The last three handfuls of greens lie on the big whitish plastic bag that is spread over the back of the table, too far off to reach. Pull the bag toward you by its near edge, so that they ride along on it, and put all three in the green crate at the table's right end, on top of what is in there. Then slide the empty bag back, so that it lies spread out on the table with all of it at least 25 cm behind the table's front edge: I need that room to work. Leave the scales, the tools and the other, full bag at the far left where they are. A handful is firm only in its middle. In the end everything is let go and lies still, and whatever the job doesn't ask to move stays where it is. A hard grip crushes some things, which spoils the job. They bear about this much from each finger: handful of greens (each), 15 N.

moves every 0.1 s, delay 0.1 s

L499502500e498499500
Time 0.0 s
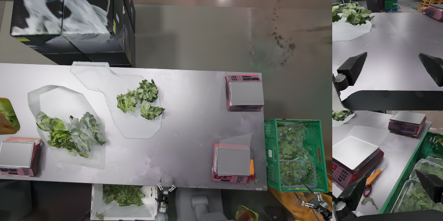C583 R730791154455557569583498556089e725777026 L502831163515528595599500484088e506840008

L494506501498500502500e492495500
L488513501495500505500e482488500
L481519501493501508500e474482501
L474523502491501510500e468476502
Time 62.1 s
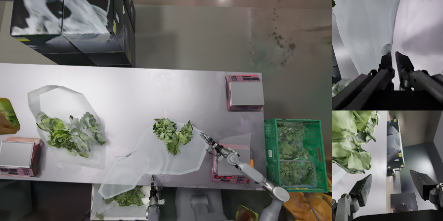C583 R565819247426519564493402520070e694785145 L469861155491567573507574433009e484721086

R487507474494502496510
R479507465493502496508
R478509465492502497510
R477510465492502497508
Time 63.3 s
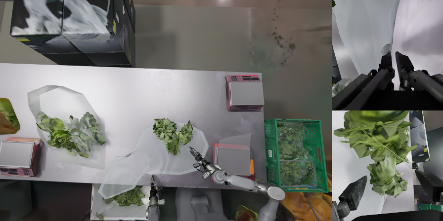C583 R546835215438545564485412546087e682780151 L469861155491567573507574433009e484721086

R491510489e489493504
R492507492498500499500e489488504
R494507493
R494506494499500499500
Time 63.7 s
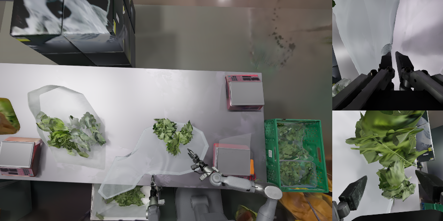C583 R543838211439547563484414548087e678779152 L469861155491567573507574433009e484721086

R496507495
R496506496498501499500e492489503
R497505496e491485503
R497502498
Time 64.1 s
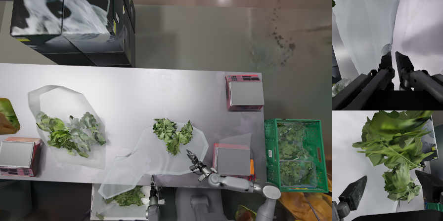C583 R541840209439549563484415551087e675778153 L469861155491567573507574433009e484721086

R498504498
R497505497
R498504498e494490501
R500503499e495489501
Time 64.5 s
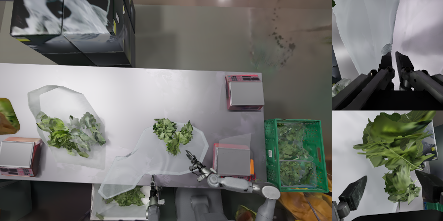C583 R540841208440549563485416551087e673775154 L469861155491567573507574433009e484721086

hold
hold
hold
hold
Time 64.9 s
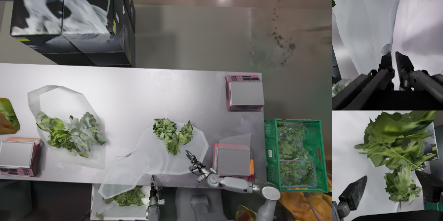C583 R540841209440549563484415550087e671773154 L469861155491567573507574433009e484721086

R491502506498501499500
R482504512497502498500
R476502518497503497500
R475503520497503497500e462486506
R476502519498503497500e463485504
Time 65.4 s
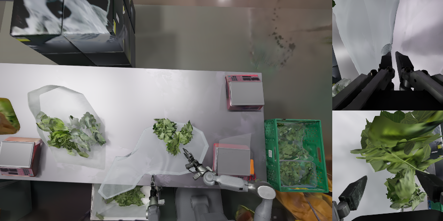C583 R532844213443555562483419556087e662772156 L469861155491567573507574433009e484721086

R480502518499502497500
R489502511
R490502508
R489504506e482494500
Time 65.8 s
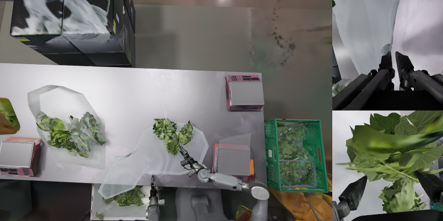C583 R526844218446557562482420557087e652769157 L469861155491567573507574433009e484721086

R490504503e484492499
R493502504
R493501504
R493502503
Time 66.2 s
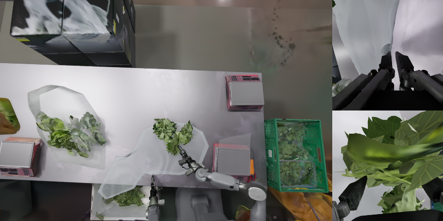C583 R522845218446557562481420557087e647768156 L469861155491567573507574433009e484721086

R494503502
R495503502e491496499
R495503501e491495499
R496501502
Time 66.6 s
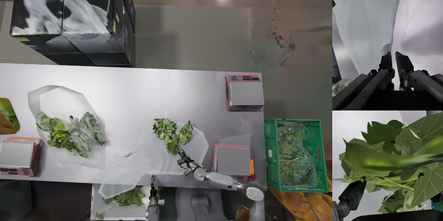C583 R520846218446557562482420557087e644768156 L469861155491567573507574433009e484721086

R496502502
R495502501
R497502501
R498501500
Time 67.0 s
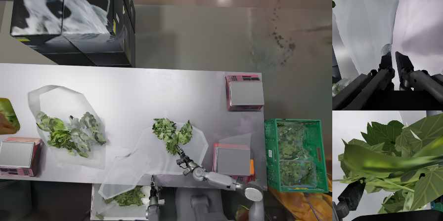C583 R519846219446557562481420557088e643767156 L469861155490567573507574433009e484721086

hold
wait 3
R499501500500500500494
R499501500500500500494
R499501500500500500494
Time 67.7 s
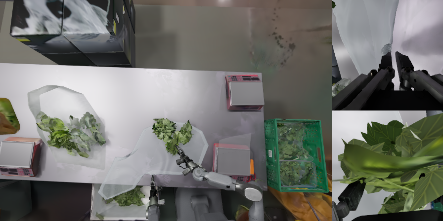C583 R518847219446557562482420557088e642767156 L469861155490567573507574433009e484721086

R499501500500500500504
hold
hold
hold
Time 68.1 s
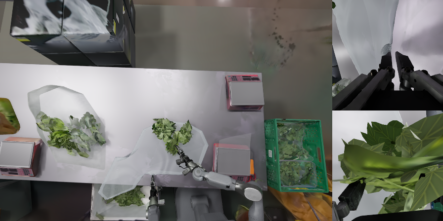C583 R518847219446557562482420557087e642768156 L469861155490567573507574433009e484721086

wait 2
R500499500505499499500
R500497500511497499500
R500496498516495498500
R501495498518494498500
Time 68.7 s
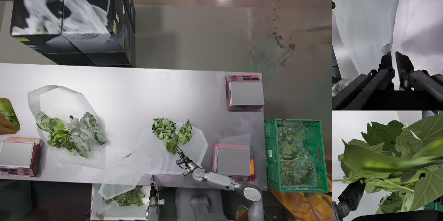C583 R518845219444548567479413545087e642769156 L469861155491567573507574433009e484721086

R502495498519495500500
R502496498519495502500
R503498498516496505500
R504499500513498508500
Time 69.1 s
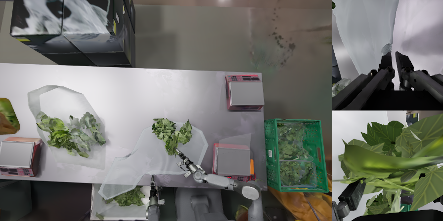C583 R517842219438527573480404519087e642774157 L469861155491567573507574433009e484721086

R504498501511499511500
R504498501511499512500
R505499503507500507500
R504503503
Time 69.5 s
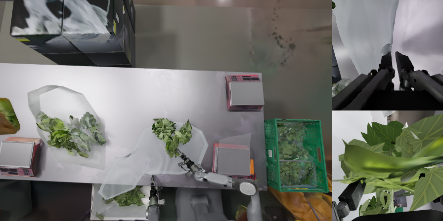C583 R518842219434509574493400505087e644783157 L469861155491567573507574433009e484721086

R501497503
R501496503
R501496502
R500496502
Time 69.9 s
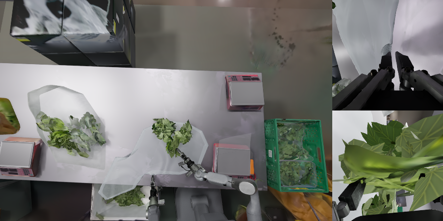C583 R518842219434508575493400505087e644784157 L469861155491567573507574433009e484721086

R500496501
R501497501
R500497501
hold
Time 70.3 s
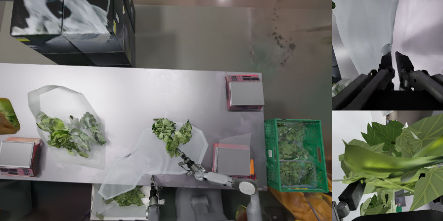C583 R518841220434508575494400505087e645784157 L469861155491567573507574433009e484721086

hold
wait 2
R507487500500500502500
R515475501501501504500
R525459503502502506500
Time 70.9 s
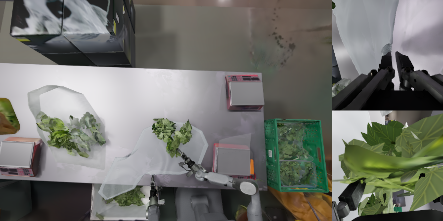C583 R521836220434505575496400504087e649782157 L469861155491567573507574433009e484721086

R529452503502502507500
R537450504502501506500
R542455504502501505500
R542468504502501504500
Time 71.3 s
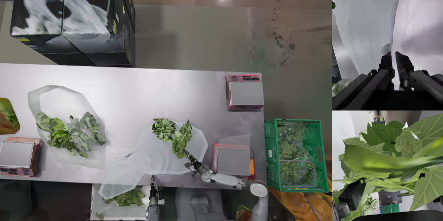C583 R534818222436498577504400501087e662775156 L469861155491567573507574433009e484721086

R537480502501501504500
R536488501500501503500
R526493501e518486494
R527496502500503500500e514486494
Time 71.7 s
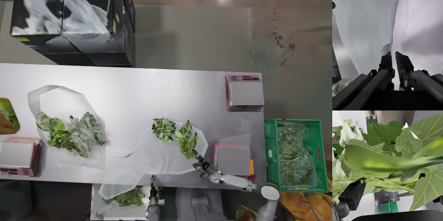C583 R548812223437495578509400500087e675771153 L469861155491567573507574433009e484721086

R532497501501504499500
R539499502500506500500
R528500502500504500500
R526501500499503500500e513488493
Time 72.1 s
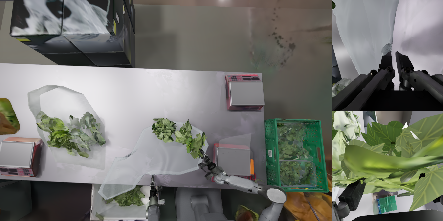C583 R560810224442494581509400499087e682767150 L469861155491567573507574433009e484721086

R533500501500503500500e517485490
R539500502500503499500
R529501502
R528501502500502499500
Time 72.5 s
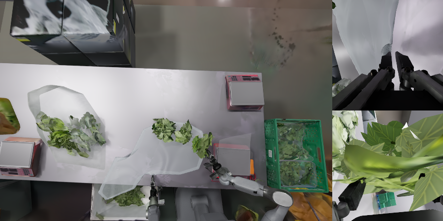C583 R572809225445494583509400499087e689763146 L469861155491567573507574433009e484721086

R532501501500503500500
R540502503499504500500e520489485
R528502501e512487489
R528500501500502499500
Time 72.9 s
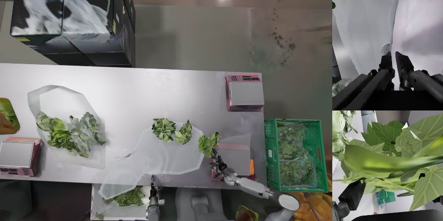C583 R584809226448494585509400499087e696761141 L469861155491567573507574433009e484721086

R533500501500502499500
R541501503500504500500
R529502503499503500500
R528502502499502500500
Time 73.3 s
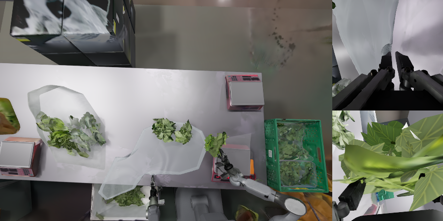C583 R597809227451494587509400498087e703758135 L469861155491567573507574433009e484721086

R532500501500502500500
R541502503500504500500e519494480
R529503502499503499500e512494486
R529501501499503499500
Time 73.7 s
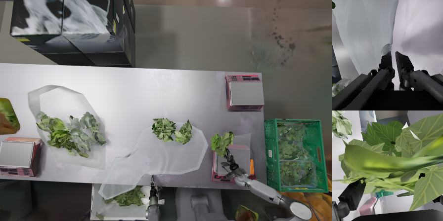C583 R609809228454494588509400498087e710757129 L469861155491567573507574433009e484721086

R533500501499503500500
R540501502499504500500
R529501502
R529501501500503500500
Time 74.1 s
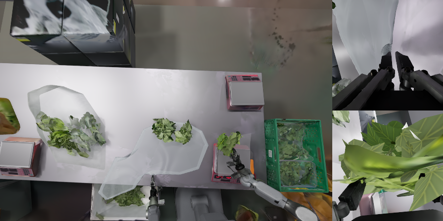C583 R621808228457494590508400498087e716757121 L469861155491567573507574433009e484721086

R534501501500503500500
R541503502499504500500
R530502502499503500500
R531501502500503500500
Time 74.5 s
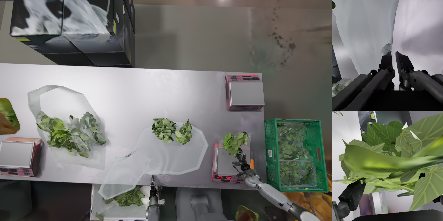C583 R633808229460494591508400498087e722758113 L469861155491567573507574433009e484721086

R534500501500503500500
R543501503499505500500
R531501502500504500500
R531500501500503500500e512513478
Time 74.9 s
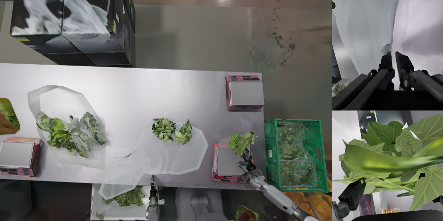C583 R645807229464494593508400497087e727761104 L469861155491567573507574433009e484721086

R534501500500503500500e514516472
R544500502500505501500
R531501501499504500500
R531501501499504500500
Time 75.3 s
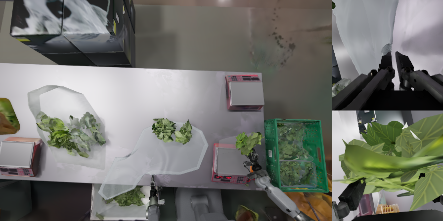C583 R658807229467495594508400497087e732766095 L469861155491567573507574433009e484721086

R534500500500503500500
R542501500500504501500
R532501501500504501500
R531500500500504501500
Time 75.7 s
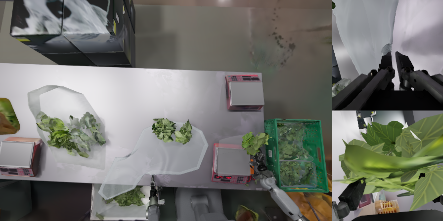C583 R670807230471494595508400496087e735774084 L469861155491567573507574433009e484721086

R533501499499503500500
R543500499499505501500
R531497500500504501500
R530496500501504501500e500516483
